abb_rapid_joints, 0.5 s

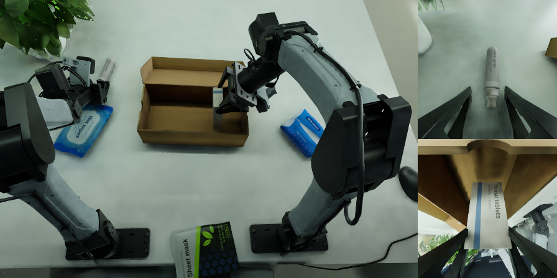R joints 12 106 88 -67 -36 107, 336 -57 138, -6 60 -80, -100 3 9, 60. L joints 19 114 51 24 23 16, 468 315 22, 80 -15 -58, -17 -99 3, 56. Camera -1 14 699, 38 -6 -92, -3 -100 5
T_ROB_R: MoveAbsJ [11.9,106.3,88.2,-66.8,-36.5,106.6], vmax, fine, tool0;
T_ROB_R: g_MoveTo 59.7;
T_ROB_L: MoveAbsJ [18.6,113.9,51.4,23.8,23.5,15.8], vmax, fine, tool0;
T_ROB_L: g_MoveTo 56.3;

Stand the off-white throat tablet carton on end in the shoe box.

T_ROB_R: MoveAbsJ [12.0,106.2,81.8,-56.2,-36.4,107.1], vmax, fine, tool0;
T_ROB_R: g_MoveTo 55.6;
T_ROB_L: MoveAbsJ [17.7,117.5,53.1,27.2,24.7,17.0], vmax, fine, tool0;
T_ROB_L: g_MoveTo 55.0;
